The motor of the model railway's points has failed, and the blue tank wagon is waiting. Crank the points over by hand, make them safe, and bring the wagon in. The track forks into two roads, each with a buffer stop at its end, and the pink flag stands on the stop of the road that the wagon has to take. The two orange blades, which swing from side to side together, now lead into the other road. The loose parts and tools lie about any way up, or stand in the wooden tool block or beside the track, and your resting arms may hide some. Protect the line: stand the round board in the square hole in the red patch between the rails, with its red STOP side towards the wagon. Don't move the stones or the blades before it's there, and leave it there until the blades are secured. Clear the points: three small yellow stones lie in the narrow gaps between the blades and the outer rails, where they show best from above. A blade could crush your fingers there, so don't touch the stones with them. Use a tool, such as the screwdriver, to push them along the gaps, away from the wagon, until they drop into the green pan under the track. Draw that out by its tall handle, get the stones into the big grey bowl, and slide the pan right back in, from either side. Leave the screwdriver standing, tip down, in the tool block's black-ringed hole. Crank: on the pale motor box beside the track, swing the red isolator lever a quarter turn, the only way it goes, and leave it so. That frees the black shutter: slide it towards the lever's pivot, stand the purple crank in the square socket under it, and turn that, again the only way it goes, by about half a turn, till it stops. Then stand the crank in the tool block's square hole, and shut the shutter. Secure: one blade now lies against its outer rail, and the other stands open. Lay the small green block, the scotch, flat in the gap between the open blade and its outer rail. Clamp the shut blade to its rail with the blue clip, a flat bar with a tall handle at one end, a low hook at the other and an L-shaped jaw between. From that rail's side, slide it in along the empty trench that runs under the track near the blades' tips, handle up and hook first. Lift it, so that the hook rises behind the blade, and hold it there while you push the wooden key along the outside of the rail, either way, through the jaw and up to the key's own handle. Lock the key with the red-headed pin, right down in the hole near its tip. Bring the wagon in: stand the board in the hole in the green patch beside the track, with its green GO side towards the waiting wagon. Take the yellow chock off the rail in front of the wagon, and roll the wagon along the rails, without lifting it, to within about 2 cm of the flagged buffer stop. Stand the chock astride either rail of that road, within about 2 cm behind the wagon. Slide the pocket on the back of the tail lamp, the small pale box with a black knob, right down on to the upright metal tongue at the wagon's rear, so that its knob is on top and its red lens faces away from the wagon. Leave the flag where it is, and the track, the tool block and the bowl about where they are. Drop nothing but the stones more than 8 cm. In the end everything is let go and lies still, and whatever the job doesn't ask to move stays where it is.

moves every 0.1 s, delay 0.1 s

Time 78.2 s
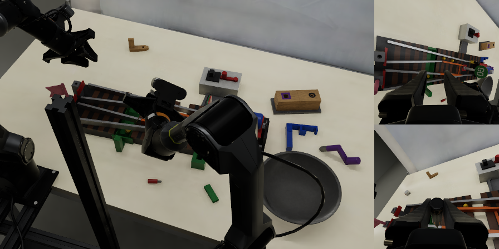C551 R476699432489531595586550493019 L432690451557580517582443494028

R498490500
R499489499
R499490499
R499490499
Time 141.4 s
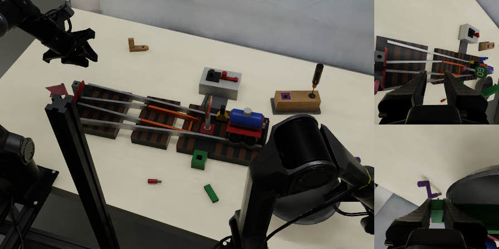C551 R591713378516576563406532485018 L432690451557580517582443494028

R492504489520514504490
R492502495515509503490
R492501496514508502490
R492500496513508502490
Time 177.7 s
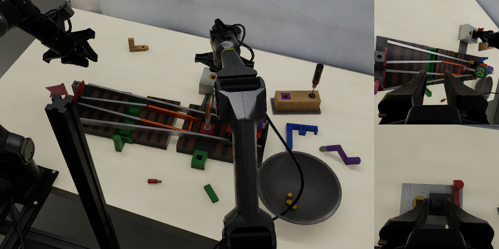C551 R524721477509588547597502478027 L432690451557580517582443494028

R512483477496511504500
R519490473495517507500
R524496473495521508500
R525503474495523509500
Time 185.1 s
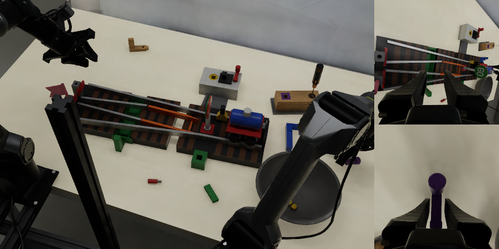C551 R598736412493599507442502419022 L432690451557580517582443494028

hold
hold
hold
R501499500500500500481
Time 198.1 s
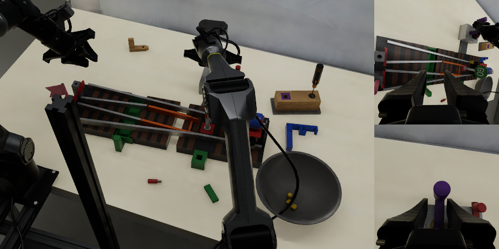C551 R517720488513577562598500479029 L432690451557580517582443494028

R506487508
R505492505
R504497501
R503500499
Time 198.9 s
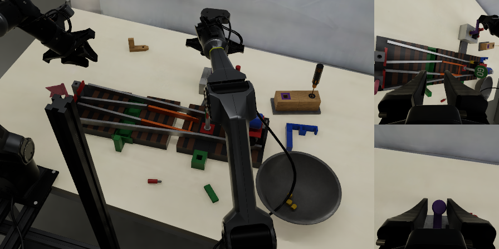C551 R519716492513578561598500479029 L432690451557580517582443494028

R502500499499501500495
R501499500500501500490
R501499500500501500490
R500500500500501500494
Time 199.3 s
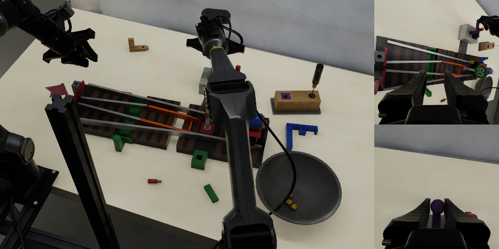C551 R519716492514578561598500478020 L432690451557580517582443494028

R500500500500500500495
R500500500500500500495
hold
R503499499500500500506
R506498499
R506498499
R508499497
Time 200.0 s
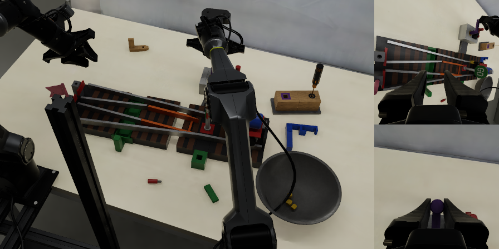C551 R519716492514578561598500478020 L432690451557580517582443494028

R511499496
R509498497
R505498498
R502499499
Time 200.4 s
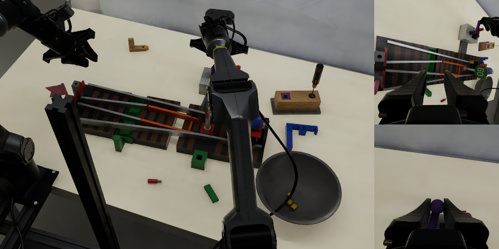C551 R522716491514579560597500477020 L432690451557580517582443494028

R502498499
R502498500
R502499500
R501498500
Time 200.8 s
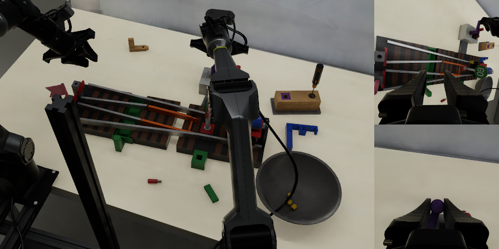C551 R522716491514579560597500478020 L432690451557580517582443494028

hold
hold
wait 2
R506499496
R512500491
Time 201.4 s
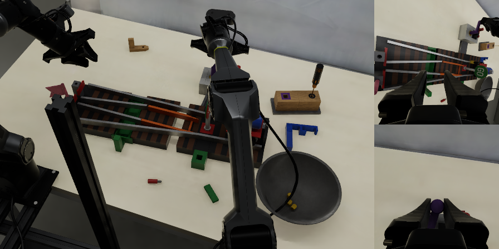C551 R522716490514579560598500478020 L432690451557580517582443494028

R514500487
R513500485
R510501483
R508501481
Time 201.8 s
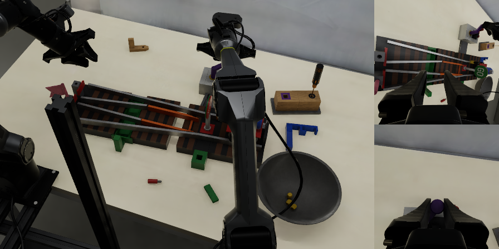C551 R527716486514579560598500478020 L432690451557580517582443494028

R505501480
R502501479
R498501479
R495502479
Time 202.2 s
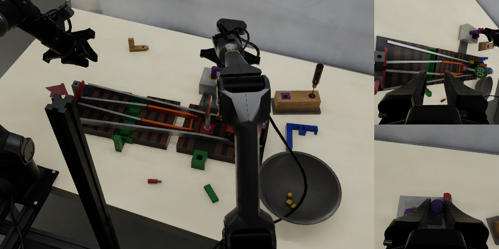C551 R528715479513578561597501478020 L432690451557580517582443494028

R491502480
R489502481
R486502482
R484502483
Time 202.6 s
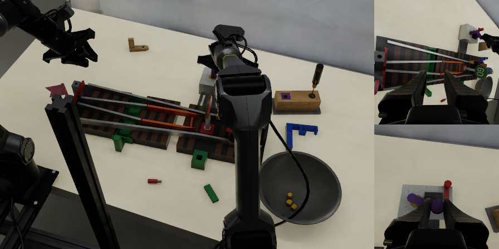C551 R526715473513578561598501478020 L432690451557580517582443494028

R481503486
R480503487
R485503491
R485503494
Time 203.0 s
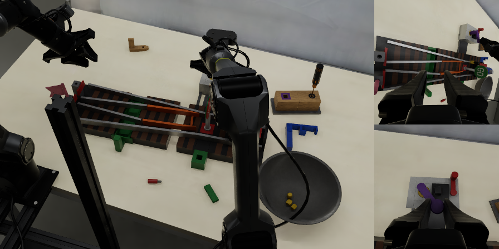C551 R520715468513577562597501478020 L432690451557580517582443494028

R485503495
R484503496
R486503496
R487503497
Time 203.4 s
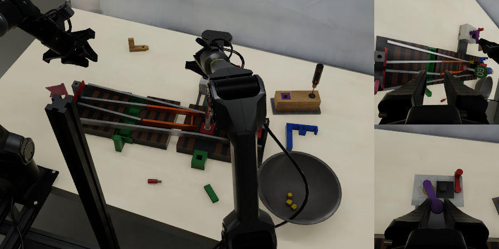C551 R518715468514577562597500477020 L432690451557580517582443494028

R488503499
R487503499
R487503500
R487503500
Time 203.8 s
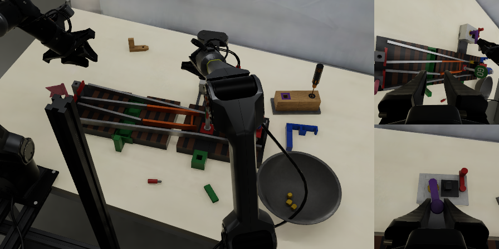C551 R515715468514577562598501478020 L432690451557580517582443494028

R490503500
R492503500
R494503500
R494503499
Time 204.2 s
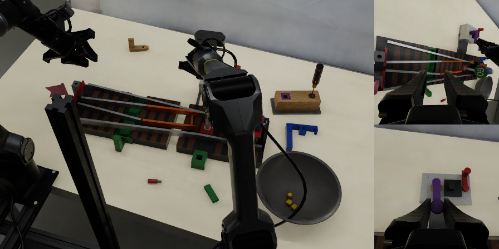C551 R514715468514577562597500478020 L432690451557580517582443494028

R494503499
R494503499
R495503499
R497503499
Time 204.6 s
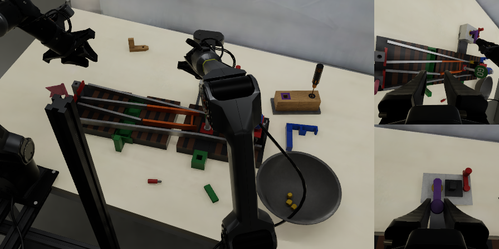C551 R513715468514577562597500478020 L432690451557580517582443494028

R497503499
R498502499
R498502499
R498502499
R498502500
R498502500
R499502500
R499502500
R499502500
R499501500
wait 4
R501500499
R503500499
R505500499
R507500499
R506500499500500500517
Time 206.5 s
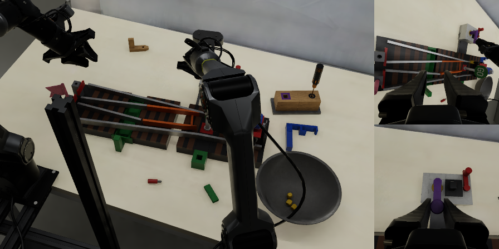C551 R513715468515578561597499477020 L432690451557580517582443494028

R506500499500500500517
R506498499500500500509
R508496501
R508495502
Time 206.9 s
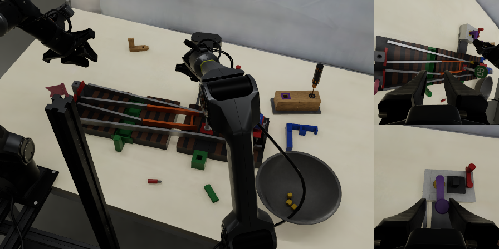C551 R512717467514579560598499478035 L432690451557580517582443494028

R509494502
R510496510499500501500
R511498518497498502500
R509499523496497502500
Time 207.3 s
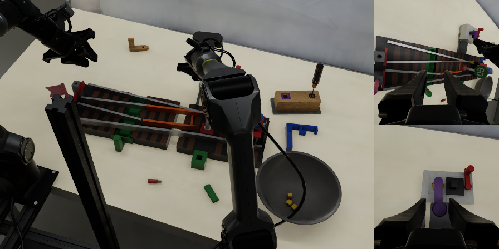C551 R514716470512579560598500480035 L432690451557580517582443494028

R508501521494498502500
R506502514495498501500
R505504509497499501500
R504506507
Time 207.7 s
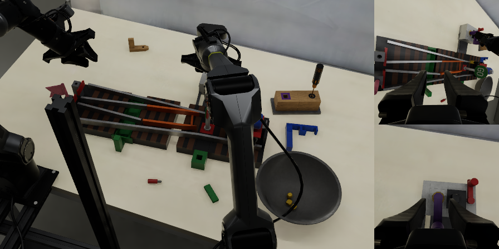C551 R515718476508582556598502483035 L432690451557580517582443494028

R504507506
R503507506
R503505506
R503504506
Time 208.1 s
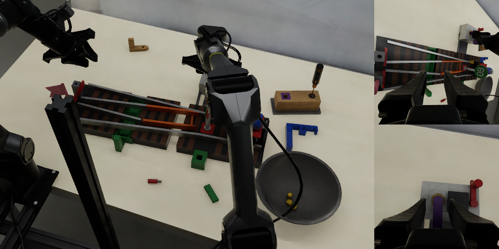C551 R515721477508583555598502483035 L432690451557580517582443494028

R503503507
R503502506
R503499505501501500492
R503498503501501500492
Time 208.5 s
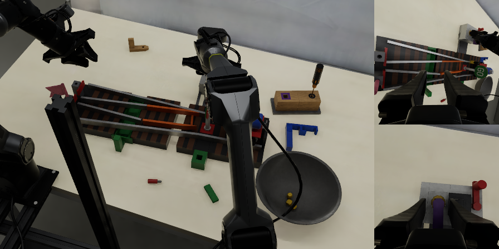C551 R515723478508583555598502483034 L432690451557580517582443494028

R503496503
R503496503
R503496503
R502497503
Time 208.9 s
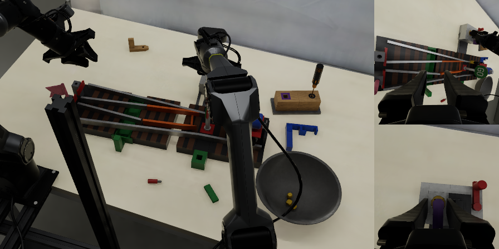C551 R515723478508583555598502482028 L432690451557580517582443494028

R502498502500500500494
R501499501500500500494
hold
R500501498
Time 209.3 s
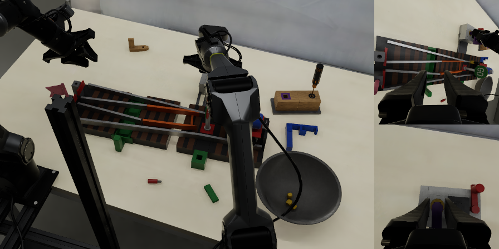C551 R516722479509582556598502482023 L432690451557580517582443494028

R500501499
hold
R500501499499500500478
R500501499499500500478
R500501499499500500486
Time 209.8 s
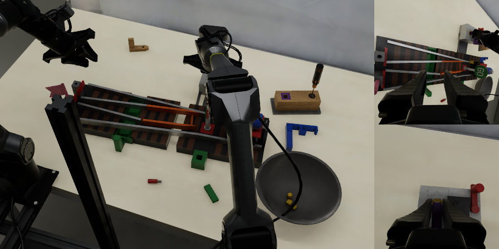C551 R516722479509582556598502482016 L432690451557580517582443494028

R500501499500500500486
R500501499500500499486
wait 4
R499499499
R499497500
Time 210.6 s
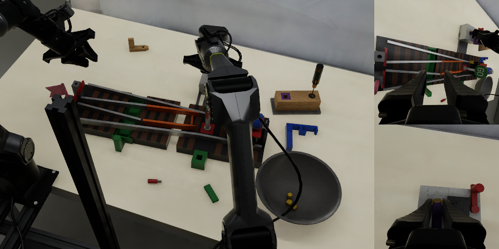C551 R516722479509582556598502482016 L432690451557580517582443494028

R500490499
R500481499
R500475499
R499469500
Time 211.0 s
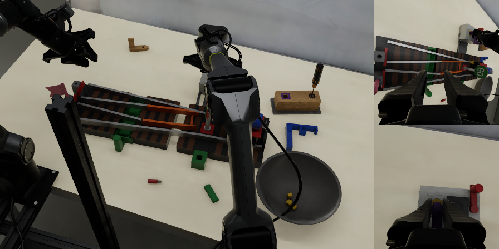C551 R516721479509583556598501482016 L432690451557580517582443494028

R499474500
R499482500
R500488500
R499490501
